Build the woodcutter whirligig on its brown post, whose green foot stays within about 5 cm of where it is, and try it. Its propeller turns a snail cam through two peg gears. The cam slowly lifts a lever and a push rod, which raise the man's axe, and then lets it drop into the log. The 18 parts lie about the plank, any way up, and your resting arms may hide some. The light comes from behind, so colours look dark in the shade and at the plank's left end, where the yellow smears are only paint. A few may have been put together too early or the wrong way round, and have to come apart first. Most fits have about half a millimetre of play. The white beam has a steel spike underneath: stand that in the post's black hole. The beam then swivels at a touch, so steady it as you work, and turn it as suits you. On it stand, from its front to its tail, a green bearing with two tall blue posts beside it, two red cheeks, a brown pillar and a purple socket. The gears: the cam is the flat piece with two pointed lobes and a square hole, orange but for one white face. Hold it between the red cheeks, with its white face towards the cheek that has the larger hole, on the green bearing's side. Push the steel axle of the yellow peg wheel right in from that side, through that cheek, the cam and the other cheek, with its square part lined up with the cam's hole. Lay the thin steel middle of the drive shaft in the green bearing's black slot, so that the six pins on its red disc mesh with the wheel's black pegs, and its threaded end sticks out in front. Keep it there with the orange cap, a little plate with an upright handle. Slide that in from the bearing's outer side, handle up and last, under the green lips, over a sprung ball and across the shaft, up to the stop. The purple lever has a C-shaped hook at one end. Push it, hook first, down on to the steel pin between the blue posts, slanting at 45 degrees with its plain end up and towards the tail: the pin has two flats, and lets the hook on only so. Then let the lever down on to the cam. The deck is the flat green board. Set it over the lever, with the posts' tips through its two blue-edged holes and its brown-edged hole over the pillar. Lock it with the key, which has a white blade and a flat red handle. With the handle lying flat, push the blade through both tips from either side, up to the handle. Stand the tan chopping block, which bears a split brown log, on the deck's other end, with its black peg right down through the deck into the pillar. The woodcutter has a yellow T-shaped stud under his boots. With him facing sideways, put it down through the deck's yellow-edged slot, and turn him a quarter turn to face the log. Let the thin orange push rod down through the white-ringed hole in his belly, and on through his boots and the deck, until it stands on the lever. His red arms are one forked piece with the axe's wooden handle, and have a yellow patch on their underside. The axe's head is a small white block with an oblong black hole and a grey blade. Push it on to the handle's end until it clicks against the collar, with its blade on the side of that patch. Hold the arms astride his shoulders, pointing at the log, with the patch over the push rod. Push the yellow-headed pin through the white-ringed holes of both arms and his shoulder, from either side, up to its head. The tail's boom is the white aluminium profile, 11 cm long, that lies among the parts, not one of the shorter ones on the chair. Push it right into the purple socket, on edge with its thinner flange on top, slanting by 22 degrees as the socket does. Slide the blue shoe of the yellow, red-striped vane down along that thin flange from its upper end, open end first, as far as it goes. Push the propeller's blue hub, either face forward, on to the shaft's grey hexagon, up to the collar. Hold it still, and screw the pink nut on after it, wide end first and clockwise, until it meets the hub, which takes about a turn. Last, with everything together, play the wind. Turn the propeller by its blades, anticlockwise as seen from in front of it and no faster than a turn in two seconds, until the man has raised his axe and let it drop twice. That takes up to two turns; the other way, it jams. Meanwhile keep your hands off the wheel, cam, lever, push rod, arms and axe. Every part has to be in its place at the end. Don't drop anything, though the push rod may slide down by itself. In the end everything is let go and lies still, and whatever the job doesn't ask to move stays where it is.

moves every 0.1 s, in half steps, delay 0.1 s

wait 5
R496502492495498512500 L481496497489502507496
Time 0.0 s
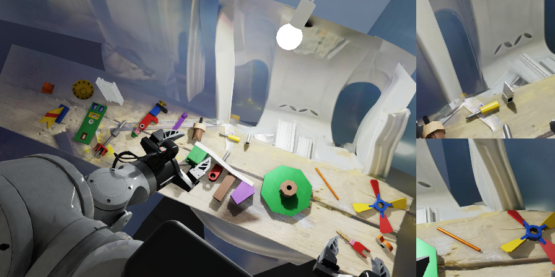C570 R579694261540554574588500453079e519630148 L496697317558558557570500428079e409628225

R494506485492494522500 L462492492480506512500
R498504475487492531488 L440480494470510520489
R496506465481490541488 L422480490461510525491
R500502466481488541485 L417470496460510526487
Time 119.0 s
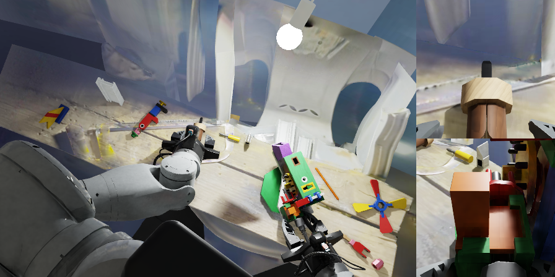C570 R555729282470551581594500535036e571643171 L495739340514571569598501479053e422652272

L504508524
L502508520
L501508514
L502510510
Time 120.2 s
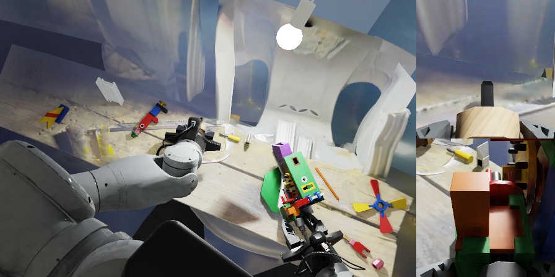C570 R555729282470551581594500535036e571643171 L496743347515572568598500478038e425654275

L501500498500500500465
L501500498500500500465
L501500498500500500465
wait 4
L501484498
R502500501500498500490 L501468498
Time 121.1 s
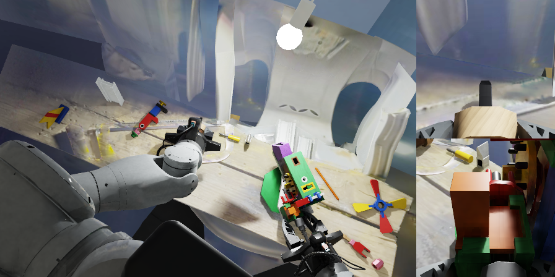C570 R555729282470551581594500535036e572643171 L496743346515572568598501478036e425653275

R504500501500494500490 L511444496493498496490
R506500500500492500490 L518426491487494494490
R507500501500492500490 L548416480469486487490
R507500501500492500490 L569420467452480483490
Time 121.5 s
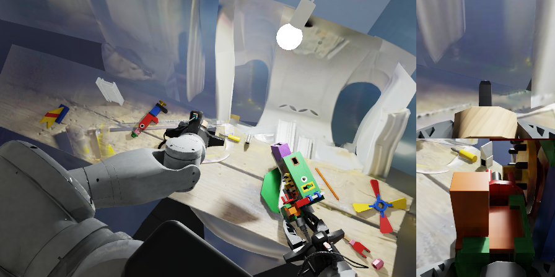C570 R556729282466551579592500539036e572643172 L499733344513578561598497482036e424653275

R507500501500492500490 L587410471450478479490
R504500501500494500490 L587410474450478479490e597538487
R504500501500494500490 L586414473449476480490e614536494
R507500501500492500490 L586416473447474479490
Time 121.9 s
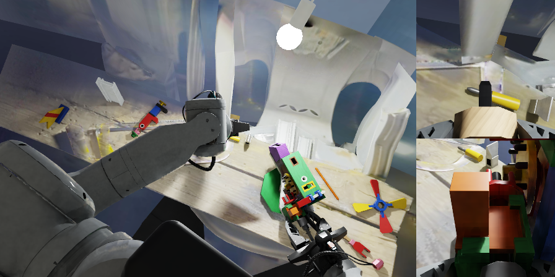C570 R557729282462551578590500544036e574643173 L514718334516595529599483502036e435657276

R507500501500492500490 L584414474449476480490
R506500502501494498490 L576418478450478484490e480420695
R504500501500494500490 L566422477449480489490e503424652
R506500502500492500490 L570424478449480489490
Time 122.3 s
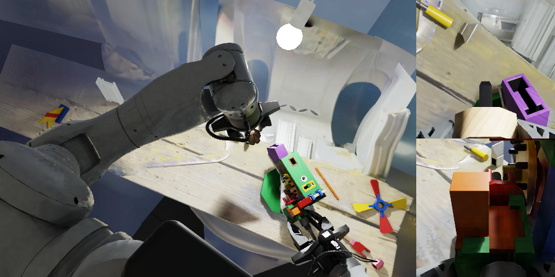C570 R558729282458551576588500548036e575643175 L531701325528596492593475529036e442651298

R506500502500492500490 L573438469448478488490
R506500502500492500490 L574446465445478488490
R506500502500494500490 L566486456444480495490e550494516
R506500502500494500490 L557520454443482502490e554502501
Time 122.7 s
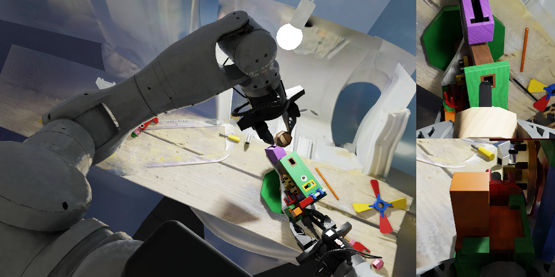C570 R559729282454551573585500553036e577643177 L546689317539583461585484550036e451646308

R506500502500492500490 L533550460458488507490
R506500502500492500490 L519560474475494505490
R504500501 L508546491489498501490
R503500503501496498490 L501532496
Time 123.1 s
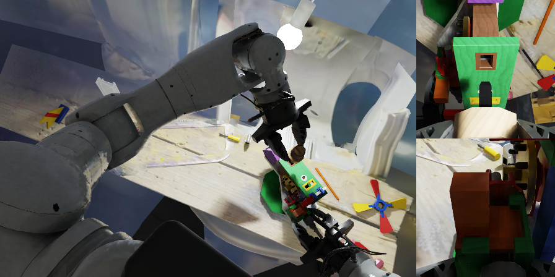C570 R560729282451551571582500557036e578643179 L553698310540572444581500558036e459647307

L500514500
L500504497
hold
hold
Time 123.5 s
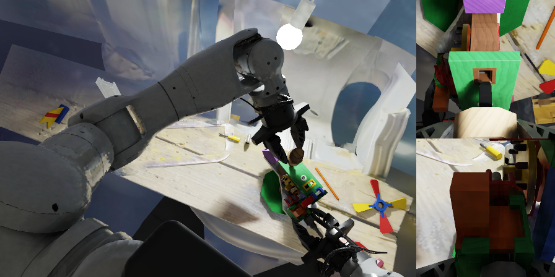C570 R560729282450551570581499559036e578643180 L553701310541572443581500558036e460648306

L501506498
L500510497
L500514497
L500514497
L500514500
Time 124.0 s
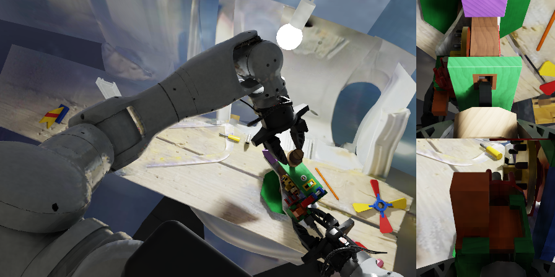C570 R560729282450551570581499559036e578643180 L553702310541571443581500558036e460648306

L500516500
L500514500
L500514500
L500514500
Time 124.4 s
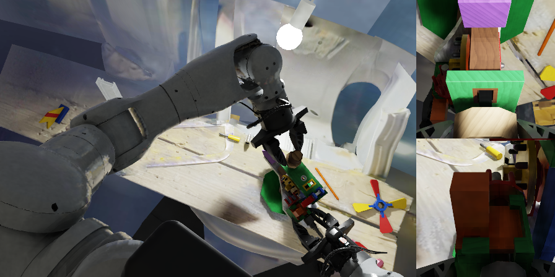C570 R560729282450551570581499559036e578643180 L553705310541571443581500558036e460648305

L498514499
L500514500
L500514500
L500514500
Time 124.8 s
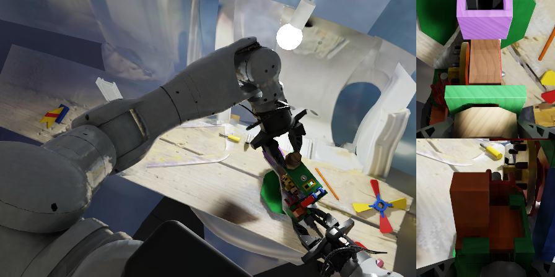C570 R560729282450551570581499559036e578643180 L553708310541571443581500558036e461648305

L500508500
L500500500
hold
hold
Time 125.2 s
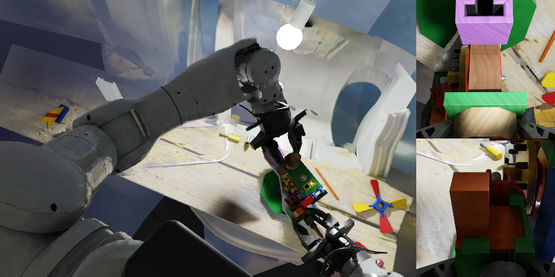C570 R560729282450551570581499559036e578643180 L553708310541571443581500558036e461648305

hold
L500500500500500500516
L500500500500500500516
L500500500500500500514
hold
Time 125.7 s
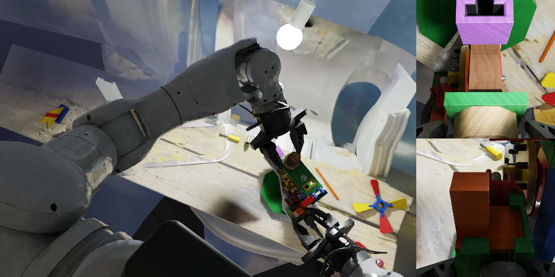C570 R560729282450551570581499559036e578643180 L553708310541571443581500558049e461648305

hold
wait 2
L492488509
L487478518
L469466537504502498500
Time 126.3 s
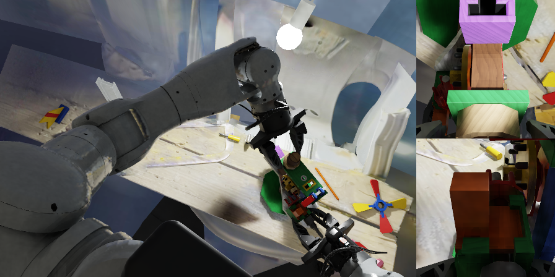C570 R560729282450551570581499559036e578643180 L552707311540571443581501558050e460648306

L455458548510506498500
L424486554528516495500
L403514547542526491500
L386534540545528493496
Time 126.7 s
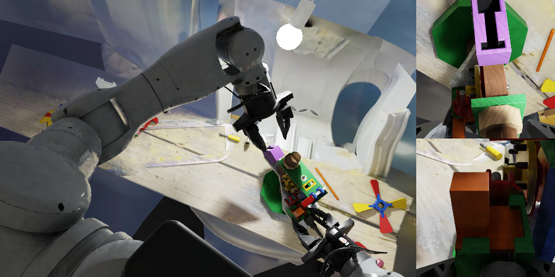C570 R560729282450551570581499559036e578643180 L540703320538578450586490550050e451645308

L387534538545528493500
L387532538545530493494
L387532535545530493500e389450493
L387534535545530493495e392440488
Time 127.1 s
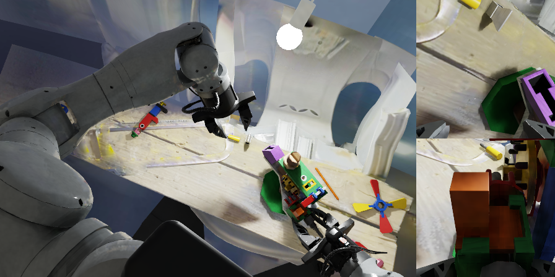C570 R560729282450551570581499559036e578643180 L518710329535589471593472525045e429640306

L384536533545530496500
L383538527542530496500
L383538527543530499500
L382544519541530503500
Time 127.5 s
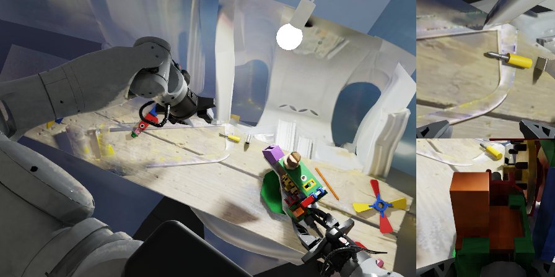C570 R560729282450551570581499559036e578643180 L495717338536593495593464493041e410627303

L385548513542532506500
L383554506539532512500
L382560500540530515500
L385562497540530518500e479478482
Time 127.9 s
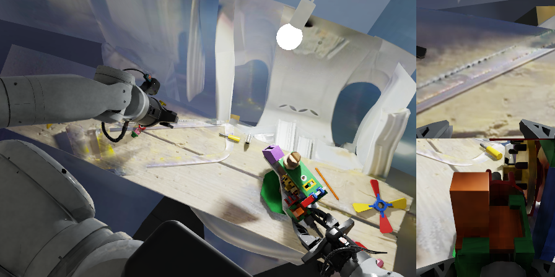C570 R560729282450551570581499559036e578643180 L473726343533592518589475462041e400614301

L382564495539530519500e484494476
L407550495530520514500
L430540493519514511500
L466520497509508505500
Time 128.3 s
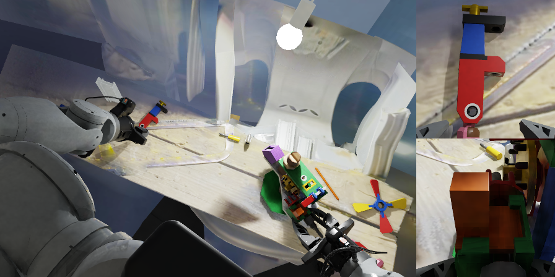C570 R560729282450551570581499559036e578643180 L454736344529589536581497442041e397612298

L484508497
hold
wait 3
L510508519503498500500
L520514532
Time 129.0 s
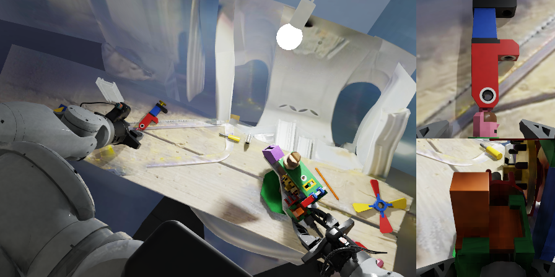C570 R560729282450551570581499559036e578643180 L451739344528588538580500440041e397613297

L522512529
L516512524
L513516519
L513516516
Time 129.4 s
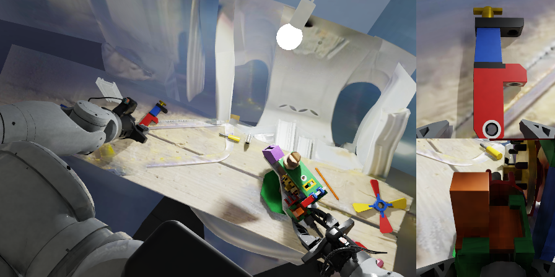C570 R560729282450551570581499559036e578643180 L455741349528588539580500441041e399619295

L510512513
L506510508
L505512507
L506514505
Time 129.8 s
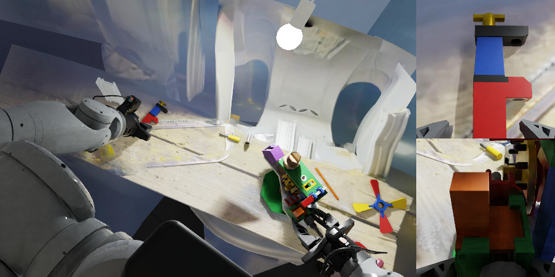C570 R560729282450551570581499559036e578643180 L456744351528588539581500441041e400623295

L505512507
L503510505
L503506503
hold
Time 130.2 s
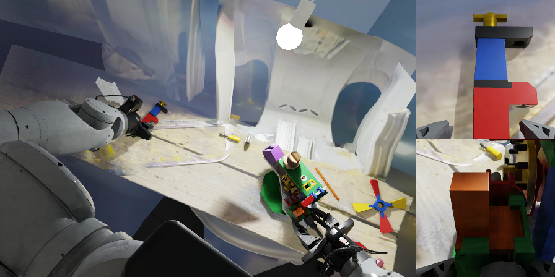C570 R560729282450551570581499559036e578643180 L457746352528588539581500441041e402625294

L501502498500500500460
L500502500502500501460
L500502500500500500473
L501500498500500500481
